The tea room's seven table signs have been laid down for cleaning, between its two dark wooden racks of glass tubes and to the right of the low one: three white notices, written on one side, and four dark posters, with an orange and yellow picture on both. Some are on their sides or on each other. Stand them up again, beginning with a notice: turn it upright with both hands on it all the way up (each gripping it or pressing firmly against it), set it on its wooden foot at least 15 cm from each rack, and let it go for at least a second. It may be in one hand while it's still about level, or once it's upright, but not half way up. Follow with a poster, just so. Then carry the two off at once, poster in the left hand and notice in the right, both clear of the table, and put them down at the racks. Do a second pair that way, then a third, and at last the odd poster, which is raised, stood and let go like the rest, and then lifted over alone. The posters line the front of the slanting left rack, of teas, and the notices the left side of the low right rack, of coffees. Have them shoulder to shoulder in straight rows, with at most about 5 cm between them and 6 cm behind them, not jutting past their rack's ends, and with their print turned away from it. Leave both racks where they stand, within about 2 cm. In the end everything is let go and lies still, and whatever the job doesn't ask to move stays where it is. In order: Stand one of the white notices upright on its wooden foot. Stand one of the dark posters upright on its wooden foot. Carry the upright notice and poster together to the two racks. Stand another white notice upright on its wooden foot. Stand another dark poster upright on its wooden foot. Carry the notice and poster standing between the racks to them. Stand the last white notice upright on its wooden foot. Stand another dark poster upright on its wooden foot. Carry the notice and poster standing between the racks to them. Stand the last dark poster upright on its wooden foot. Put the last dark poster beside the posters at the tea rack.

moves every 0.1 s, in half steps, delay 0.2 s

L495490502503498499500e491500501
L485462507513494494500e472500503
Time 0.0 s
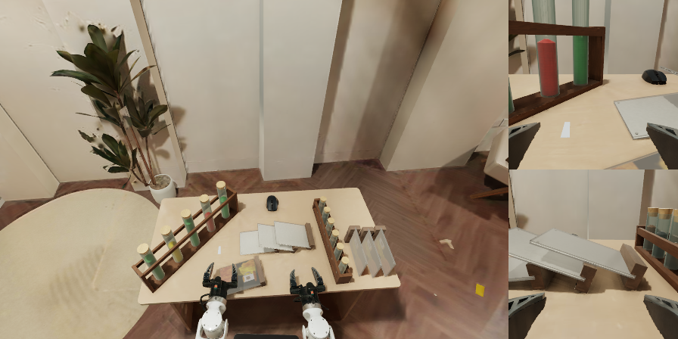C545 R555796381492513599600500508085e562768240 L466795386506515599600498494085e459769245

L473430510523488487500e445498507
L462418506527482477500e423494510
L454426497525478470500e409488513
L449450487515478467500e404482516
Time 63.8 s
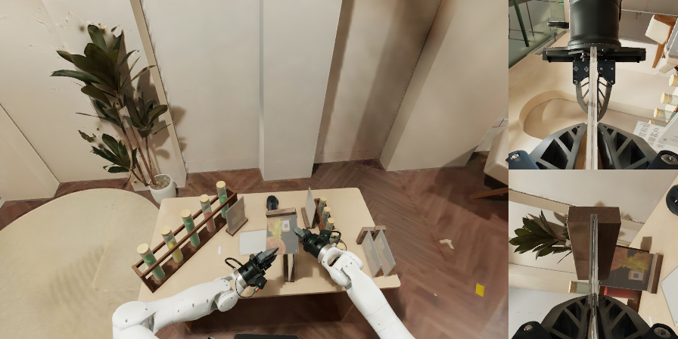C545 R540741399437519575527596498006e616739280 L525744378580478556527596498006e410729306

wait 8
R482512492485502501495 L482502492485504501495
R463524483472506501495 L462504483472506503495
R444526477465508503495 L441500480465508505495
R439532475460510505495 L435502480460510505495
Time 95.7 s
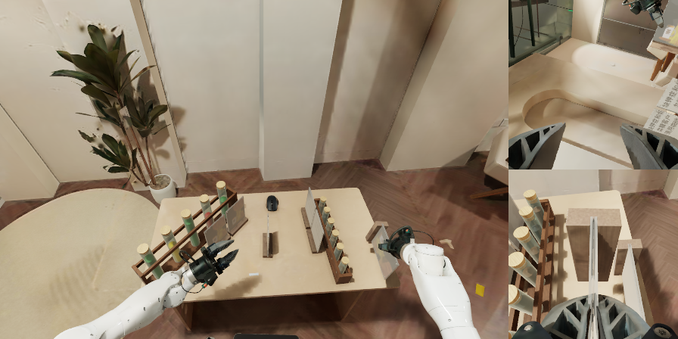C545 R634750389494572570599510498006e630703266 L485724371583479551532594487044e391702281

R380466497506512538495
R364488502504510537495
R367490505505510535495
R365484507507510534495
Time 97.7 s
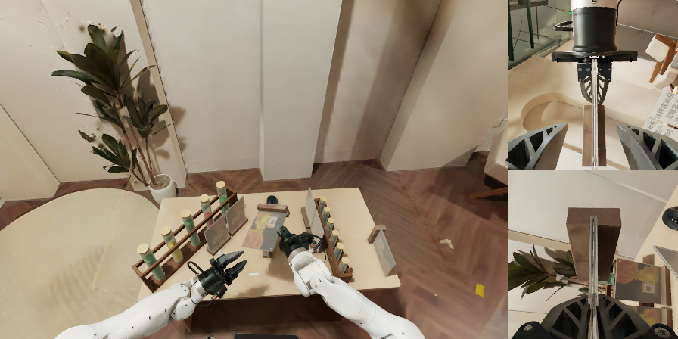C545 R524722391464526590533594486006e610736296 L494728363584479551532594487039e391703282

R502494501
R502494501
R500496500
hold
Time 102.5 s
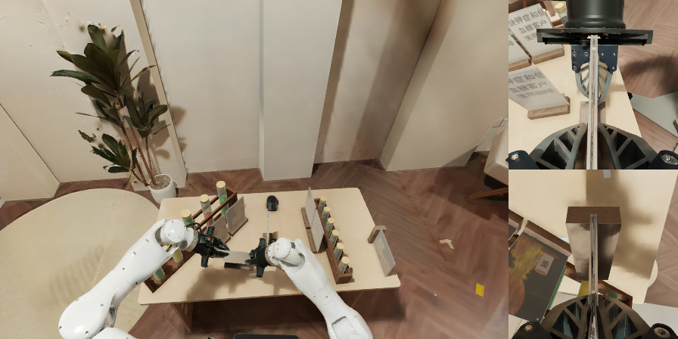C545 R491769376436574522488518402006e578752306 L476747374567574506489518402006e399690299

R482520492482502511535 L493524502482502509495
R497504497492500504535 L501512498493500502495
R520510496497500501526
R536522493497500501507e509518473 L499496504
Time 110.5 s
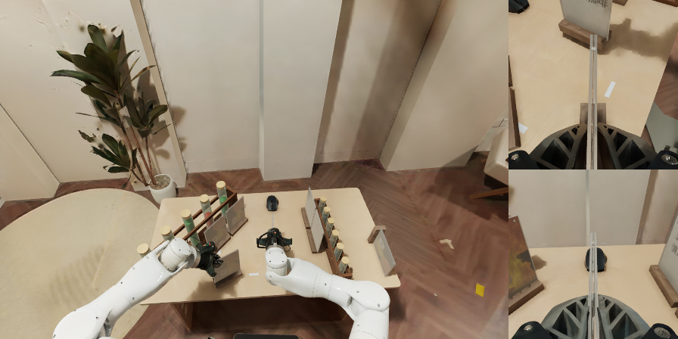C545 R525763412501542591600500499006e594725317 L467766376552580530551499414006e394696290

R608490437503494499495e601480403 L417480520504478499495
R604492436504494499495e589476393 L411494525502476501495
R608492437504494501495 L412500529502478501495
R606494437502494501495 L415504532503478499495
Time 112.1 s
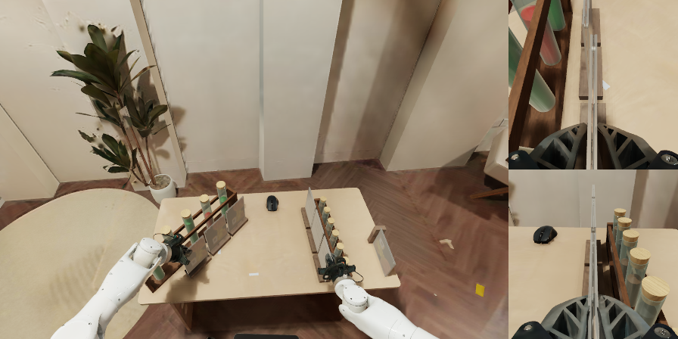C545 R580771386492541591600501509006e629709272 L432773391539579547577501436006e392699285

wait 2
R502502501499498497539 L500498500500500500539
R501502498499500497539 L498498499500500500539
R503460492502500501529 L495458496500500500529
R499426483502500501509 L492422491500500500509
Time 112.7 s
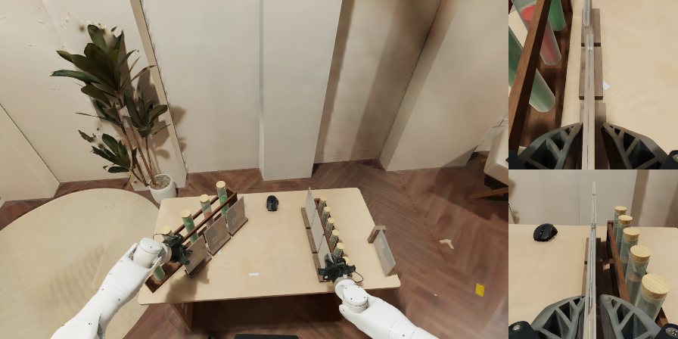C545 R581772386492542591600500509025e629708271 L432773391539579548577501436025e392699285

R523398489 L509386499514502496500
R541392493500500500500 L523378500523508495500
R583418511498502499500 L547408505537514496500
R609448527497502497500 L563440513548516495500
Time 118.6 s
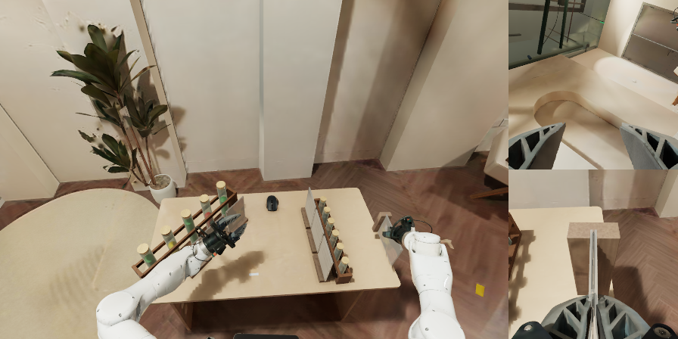C545 R652761414499566575600503499006e622708293 L491723398581462546551583479044e405713307

R396404526511514535495
R369444512508510532495
R364466509509508529495
R361480504508508526495
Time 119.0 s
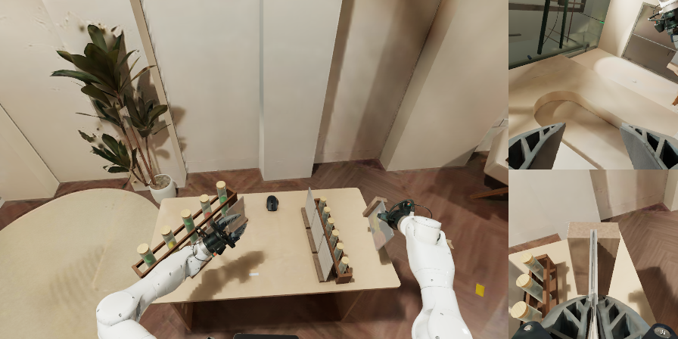C545 R637742418493563577596524489006e623705292 L491723398581462546551583479044e405713307

R362480502508508526495
R364472502508508526495e498524499
R366468503507508523495e492526510
R361460505509506522495
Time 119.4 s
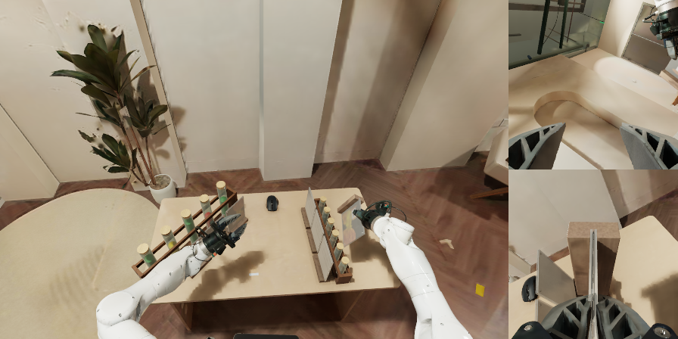C545 R610741418487559580589543483006e624708289 L491723398581462546551583479044e405713307

R360458503509506522495
R362458502509506522495
R361458504509506522495
R362458502509506522495
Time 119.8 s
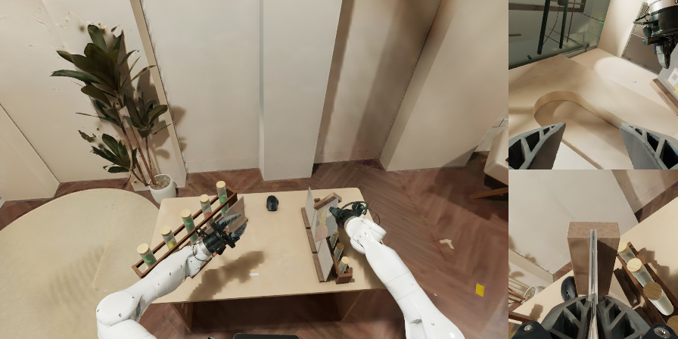C545 R583737419484554583580556478006e622712293 L491723398581462546551583479044e405713307

R362458502509506522495
R364456502511506523495
R364454502511508523495e440538558
R367458501511508523495e429538560 L503518480500500500495
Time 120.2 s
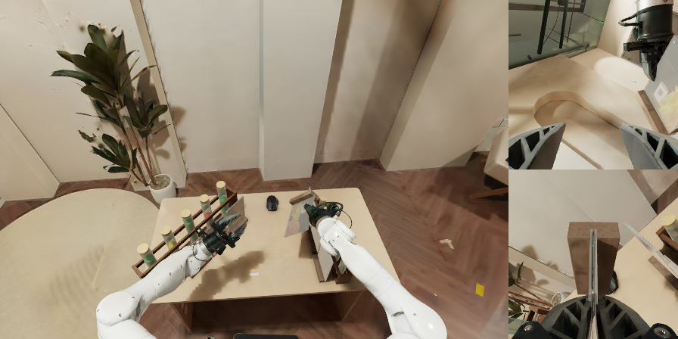C545 R556732419482548586569568477006e614717302 L491723398581462546551583479044e405713307

R365458500511506525495 L505536460500500500495
R386462501510506520495 L506550451
R400466502509506518495 L506552451
R449474502505504510495 L504534470
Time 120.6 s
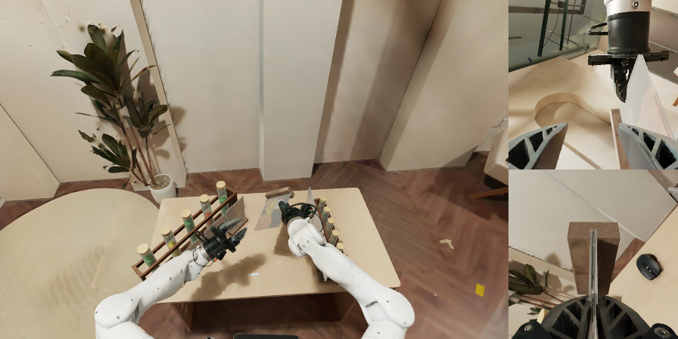C545 R530726419481540590557579477006e602723313 L492726393581462545551583480040e404714305

R483480501 L501516490
R505484504
R504484506
R504484506
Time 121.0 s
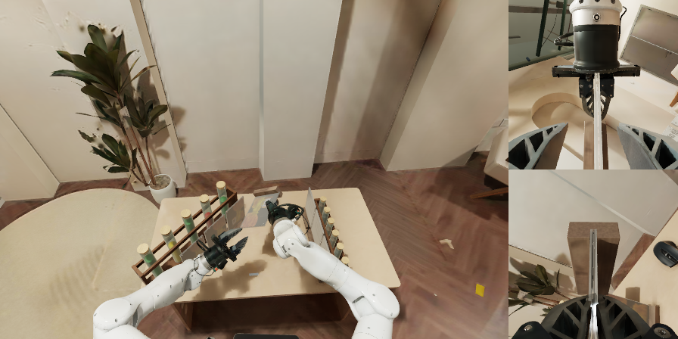C545 R519724418480537591552582478006e594724318 L493731388581462545551583479039e402715303

R503486503
R502490501
R502494501
R500496500
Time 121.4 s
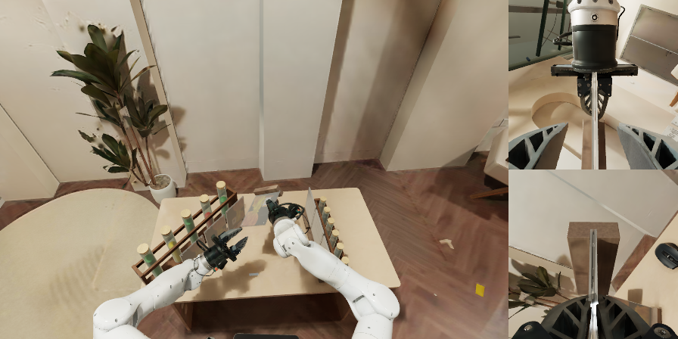C545 R520723419480536591552583478006e594724318 L493731388581462545551583479039e402715303

hold
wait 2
L519496524
L536492548
L550484557
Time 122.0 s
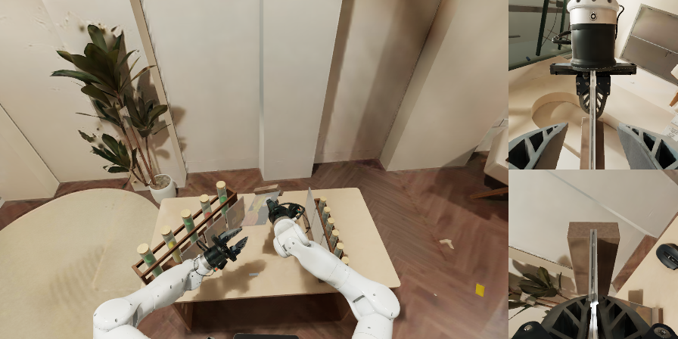C545 R520723419480536591551583478006e595724318 L493732389580462546551583479039e403716304

L548480558
L533484534502500501461
L515488511502502501461
L503494503500500500476
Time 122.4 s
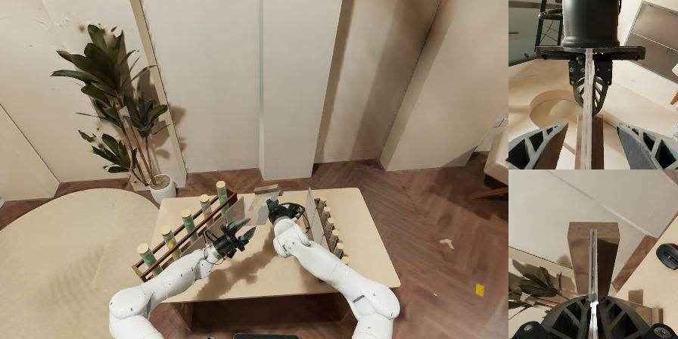C545 R520722419480536591551583478006e595724318 L501730399580463546551583478032e410717312

L506498500500502500495
L506500500500502500495
L504500499500502500495
L504500499
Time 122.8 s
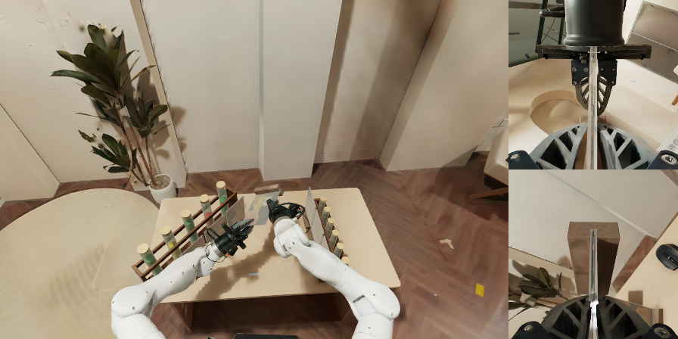C545 R520722419481536591551583478006e595724318 L502729401580462546552583479006e411717312

L504500499
L504500499
L503500497
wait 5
R484518490488500504495 L489506488487502506495
R473536480475502511495 L474512476475502511495
R457548473467502516495 L460516469467502516495
R453556469463502517495 L456518468463504517495
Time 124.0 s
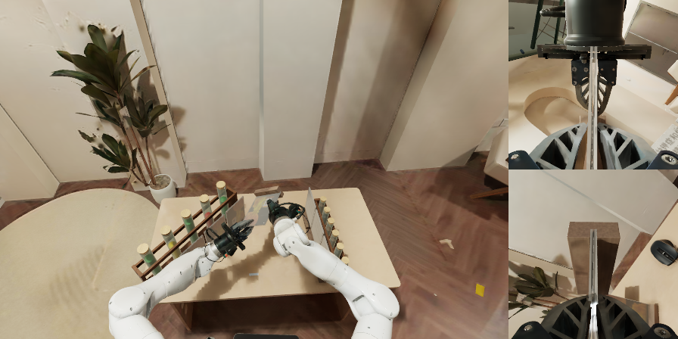C545 R519725418481541589549583473006e593724319 L501730399582467547549583472006e408715310

R448558466460502518495 L454520467462504519495
R449562464457502519495 L454522467461504521495
R447564463457504521495 L455524470459504520495
R448564461459504522495 L457524473459504520495
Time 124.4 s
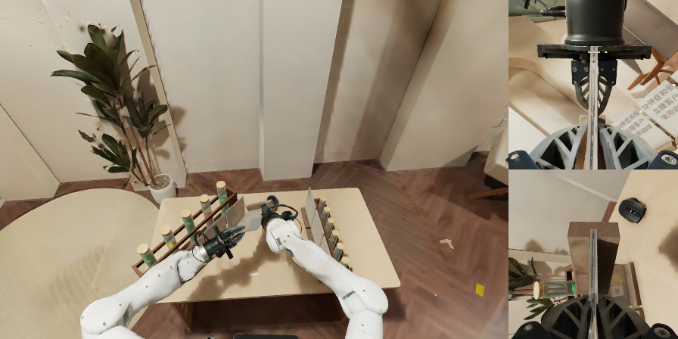C545 R511737412477561575538577449006e587726321 L492734393586491551538577449006e399707299

R448564461459502520495 L458526475461504521495
R448562459459502520495 L460528476461504521495
R447564457459504522495e472510503 L462530476459504522495
R447564457458504524495e474510502 L463532479459504522495
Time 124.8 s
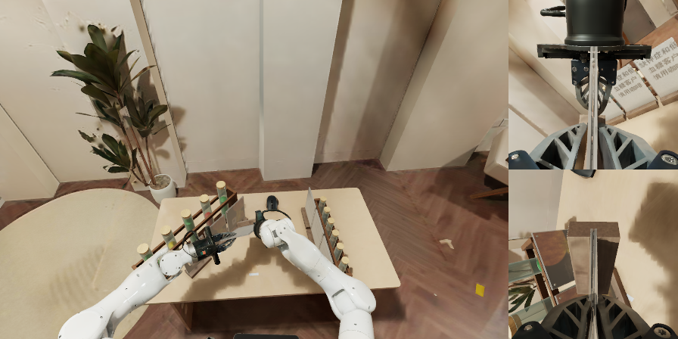C545 R502750404468577555526563427006e579729323 L483739388586519547526563427006e394701291

R447562459459504522495 L462534481461504521495
R445562456459504522495 L462538481461504521495
R446562454459504522495 L466540482461504523495
R448562453458504524495 L468542483459504522495
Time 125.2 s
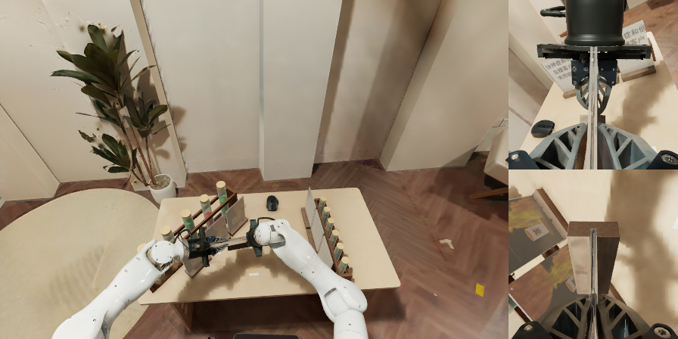C545 R491764395457585532516541410006e573733323 L474746384583544535516541410006e393699289

R447562452460504524495 L470546483459504522495e516502535
R447562452460504524495 L470548483461504523495e520504541
R453554459466504520495 L475546485466504520495
R458546462469504517495 L479542488469504517495
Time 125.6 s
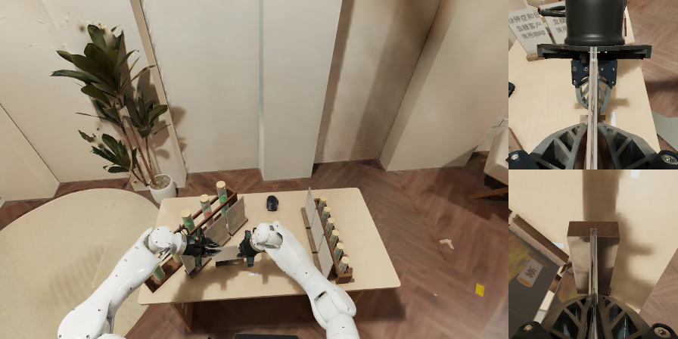C545 R481777385444582509509516402006e566739320 L467754381574565517509516402006e396697295

R475524479482502511535 L488526492482502509495
R492504493494500504535e480514489 L498512495495500502495
R517510499497500501526e496518486
R529524495494502504507 L496498505
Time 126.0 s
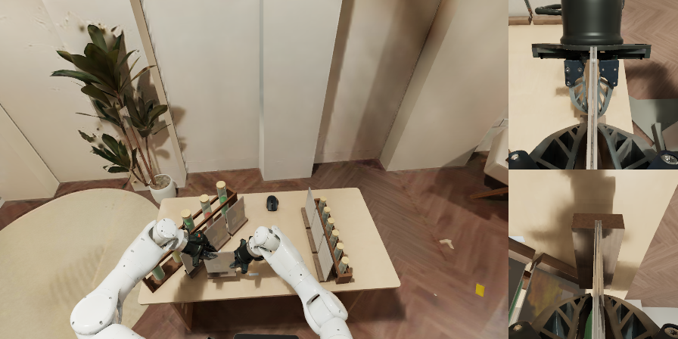C545 R474784380436577497506501400024e561743318 L464760378568573503505500400006e399697301

R559542499496502505500 L496498505
R578550501497500508500 L496498505
R571536507516502495500 L499498504
R555518512534502482500
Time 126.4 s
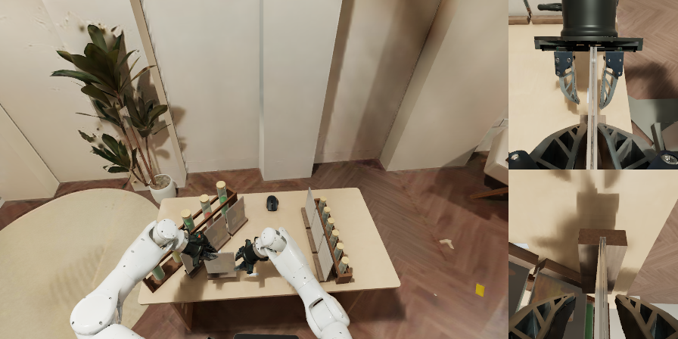C545 R481787381433574497507502400040e563746315 L464761378568573503505500400006e399697301

R532498507541496478500 L510500470500488500495
R527498507540496476500 L519502437500478500495
R523496508538498475500 L521528438499486497495
R523498508538498475500 L515554463501494498495
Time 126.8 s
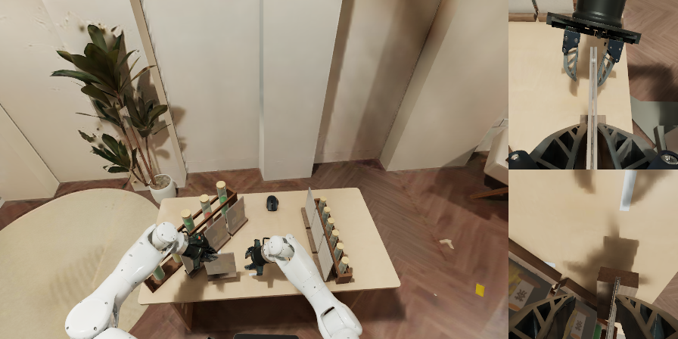C545 R491788385441579517508526404040e572750310 L464761375567574509513500401006e397697297

R520500503533498477500 L506554483
R519502500528498480500 L501540490
R511508498514498490500 L501524498
R506514494 L501518498
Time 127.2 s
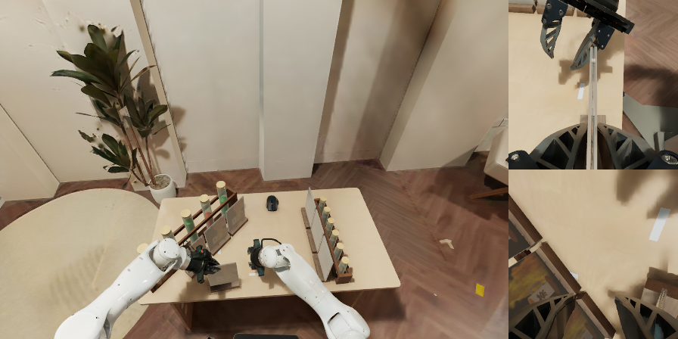C545 R494785388454579539515550415040e578750308 L466769369567573513518500402006e394699290

R508516494 L500510500
R510514495 L500504500
R510514497
R505510498
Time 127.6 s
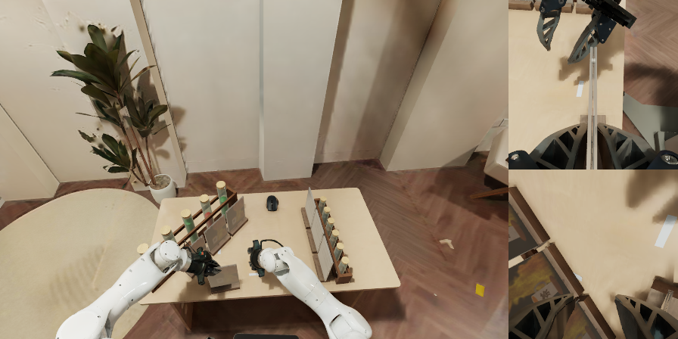C545 R494784388455579542517554418040e579751307 L466772369567573512518500402006e394700291

R503508497
R501504496
hold
hold
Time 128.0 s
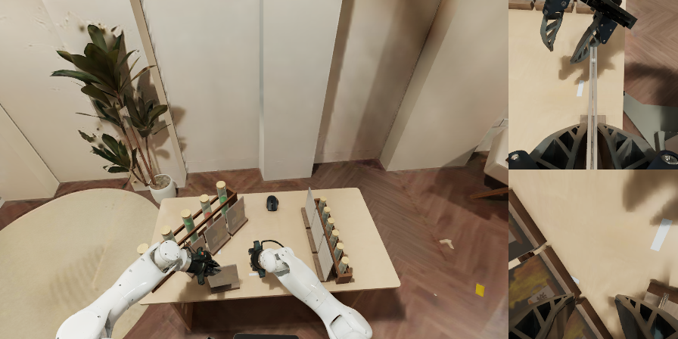C545 R495786388455579541517553417040e579751307 L466772369567573512518500402006e394700291

hold
L500500500500500500539
L500500500500500500539
L500500500500500500529
L500500500500500500509
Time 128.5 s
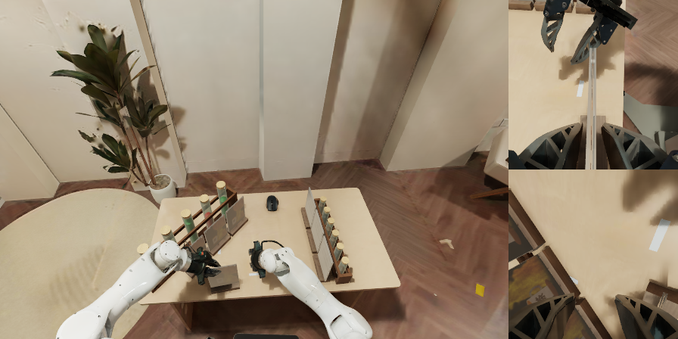C545 R495786387456579541517553417040e579751307 L466772369567573512518500402025e394700291

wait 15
L500502500
L500506500
L502506501500500500460
L502506501500500500460
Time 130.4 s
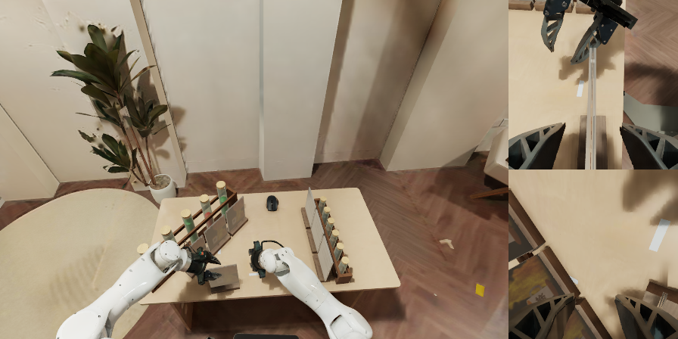C545 R495786387456579541517553417040e579751307 L466772369567573512518500402044e394700291

L500504500500500500471
L498504499500500500491
L499504497500500500495
L499504497500500500495
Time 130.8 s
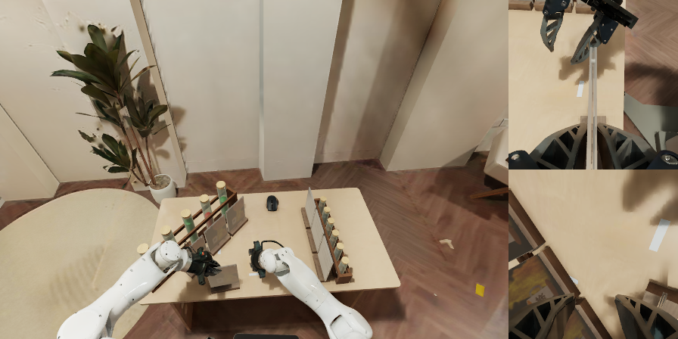C545 R495786387456579541517553417040e579751307 L467772369567573512518500402006e394700291

L501504498499500502495
L500504500
L498504499
L499504497
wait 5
L496480499
L496460499
L474434489501486498495
L455420483503474497495
L421446471503462497495
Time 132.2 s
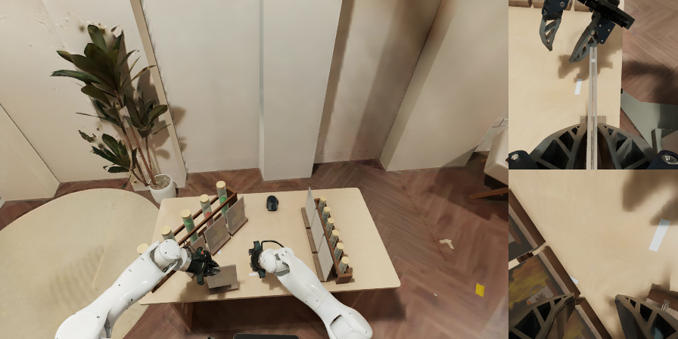C545 R495786387456579541517553417040e579751307 L465769367566574512520499402006e393700288

L404470465505456498495
L386492468503456499495
L385494478503460499495
L377498490503462499495
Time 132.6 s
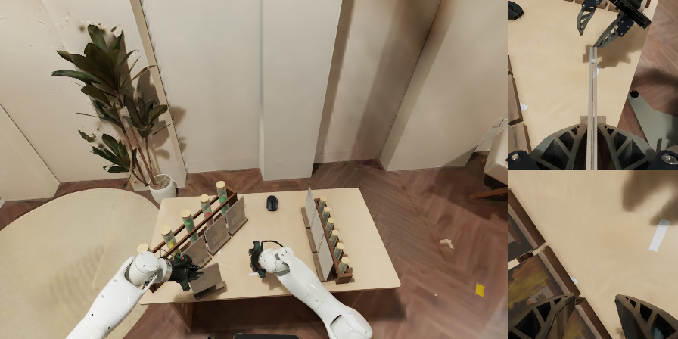C545 R495786387456579541517553417040e579751307 L447762361560574530546499411006e389701267

L375500495503464499495
L375504502502466501495e506488458
L379506503502468501495e506482470
L426522519502478501495
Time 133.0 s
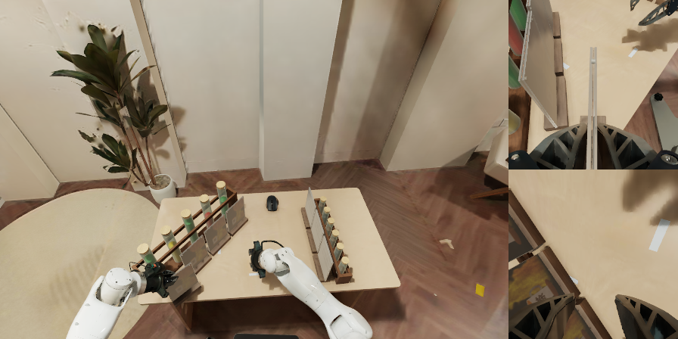C545 R495786387456579541517553417040e579751307 L423764358550574545568499426006e390704251

L473538535503488499495
L510530533
L509520522
L506510515
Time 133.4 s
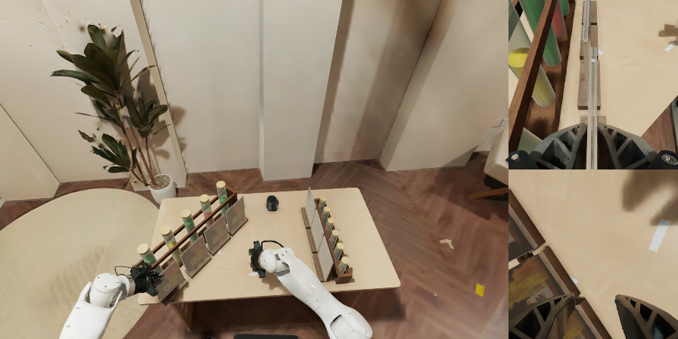C545 R495786387456579541517553417040e579751307 L410770362543573552577500436006e389702252

L504506508
L501500504
hold
hold
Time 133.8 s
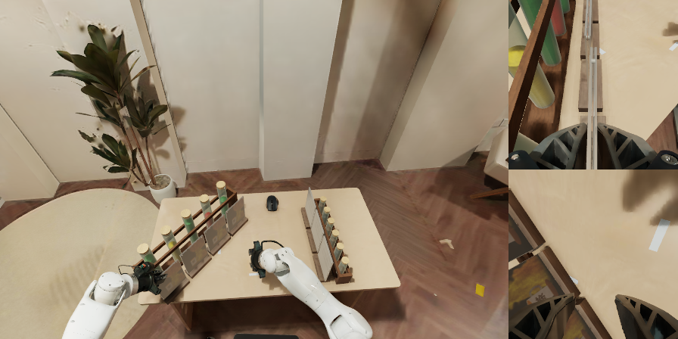C545 R495786387456579541517553417040e579751307 L411773364544573552577500436006e389702255

hold
L502498501500500500539
L500498500500500500539
L498468495500500500529
L494440492500500500509
L492406493
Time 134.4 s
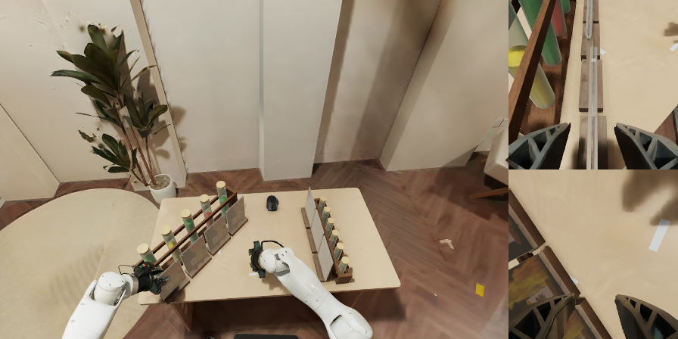C545 R495786387456579541517553417040e579751307 L411772364544574552577500436039e389702254

L493392489
L506392475
L520398460
L527416458
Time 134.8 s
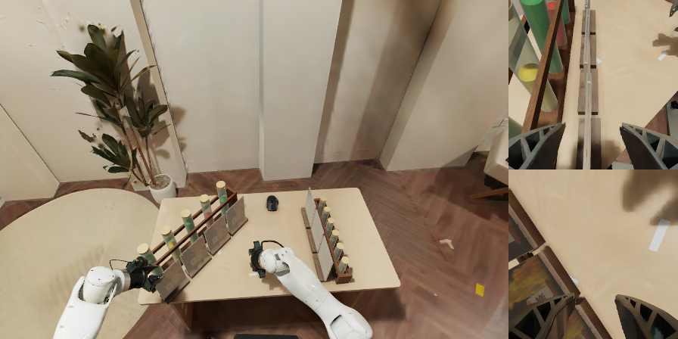C545 R495786387456579541517553417040e579751307 L410756361544574551577499436044e390702249

L525430464e512488460
L516460478e508486477
L503488491
hold
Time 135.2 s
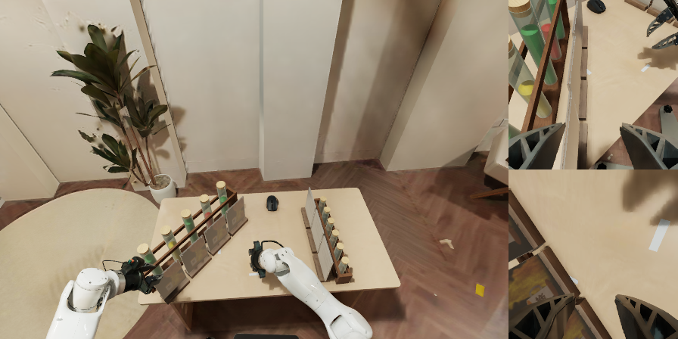C545 R495786387456579541517553417040e579751307 L415741353544573553577500436044e392702241

hold
hold
hold
hold
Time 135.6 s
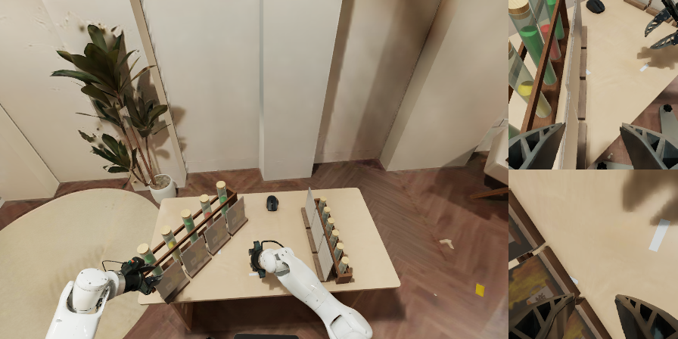C545 R495786387456579541517553417040e579751307 L415740353543573552577500436044e392701240

hold
hold
hold
hold
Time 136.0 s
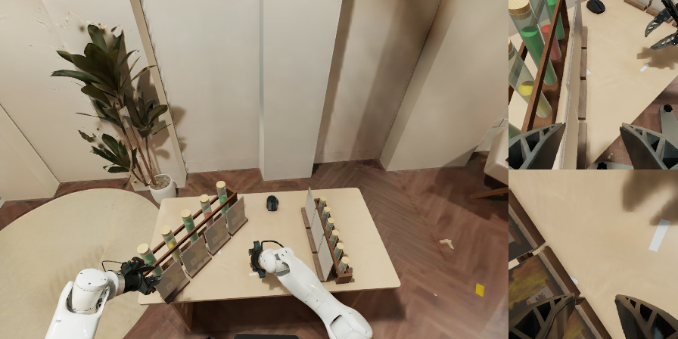C545 R495786387456579541517553417040e579751307 L415740353543573553577500436044e392701240

hold
hold
hold
hold
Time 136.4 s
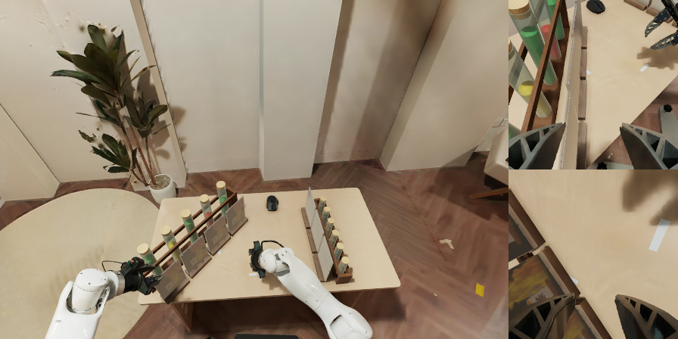C545 R495786387456579541517553417040e579751307 L415740352543573553577500436044e392701240

hold
hold
hold
hold
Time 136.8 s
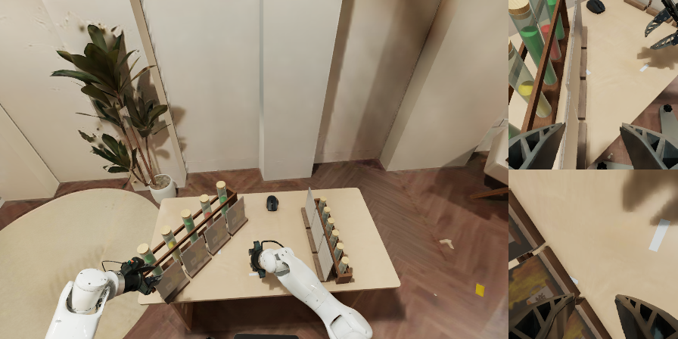C545 R495786387456579541517553417040e579751307 L415740352543573553577500436044e392701240

done
